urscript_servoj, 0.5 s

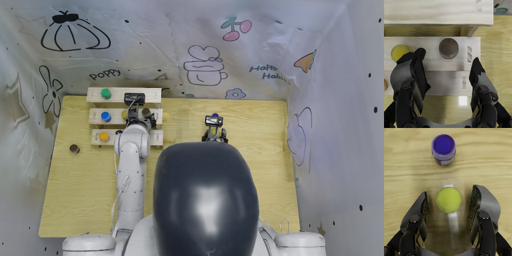R joints -78 -91 62 -86 -90 36 39, 487 -96 26, 76 -10 -64, -13 -99 1, 54. L joints 75 -99 -84 -112 98 1 -72, 501 182 181, 71 -1 -71, -2 -100 0, 55. Camera 28 10 1288, 36 -1 -93, -1 -100 0
servoj([-1.3658, -1.5954, 1.0829, -1.4931, -1.5735, 0.6223, 0.6723]) # right
rq_move(140) # right
servoj([1.3161, -1.7201, -1.4634, -1.9501, 1.7145, 0.0237, -1.2626]) # left
rq_move(139) # left

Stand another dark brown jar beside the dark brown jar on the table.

servoj([1.2494, -1.6832, -1.4680, -1.7390, 1.6616, 0.0599, -1.1169]) # left
rq_move(155) # left
